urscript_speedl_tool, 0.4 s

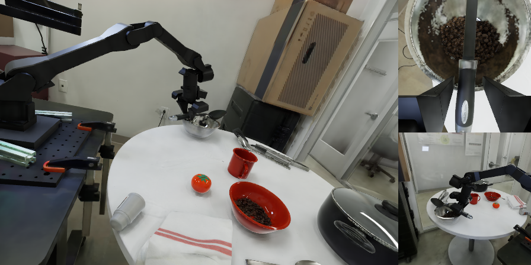R 31 267 819, 21 96 19, 67 0 -74, 43. Camera 359, 11 37 92, 96 -29 0

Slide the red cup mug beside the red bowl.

speedl(in_tool([0.011, 0.001, -0.056, 0.00, 0.00, 0.00]), a=5)
rq_move(132)
